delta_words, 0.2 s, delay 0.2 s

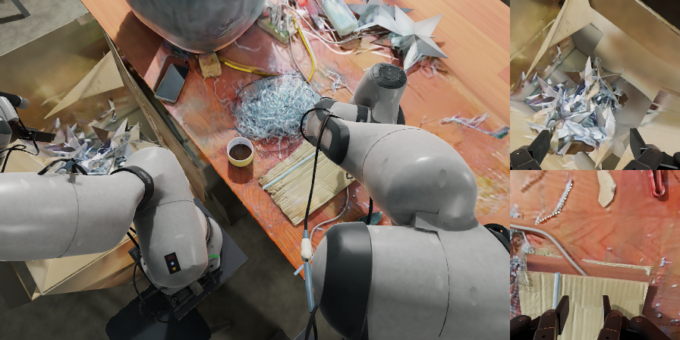R 255 887 388, 1 100 2, 67 0 -74, 41. L -635 901 436, 9 93 36, 97 -1 -24, 89. Camera 966, 0 94 34, 100 0 0

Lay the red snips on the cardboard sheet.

R right 48 away 13 ccw 3 open 1 L up 51 tipaway 0 close 1
